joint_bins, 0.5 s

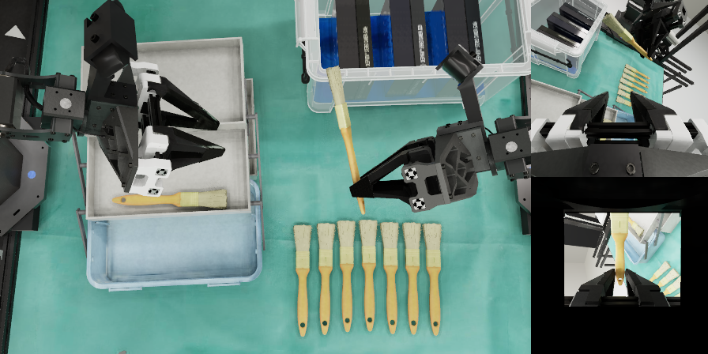R joints 8 -26 50 3 3 66, -53 -95 241, -13 89 -44, 40 -36 -84, 13. L joints 0 -26 42 -2 12 -28, -4 74 269, 0 -88 -48, -87 -23 43, 35. Camera -150 0 799, 18 3 -98, 1 -100 -2

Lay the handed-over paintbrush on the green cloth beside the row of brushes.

153 116 126 131 194 182 0 126 129 102 133 213 147 141
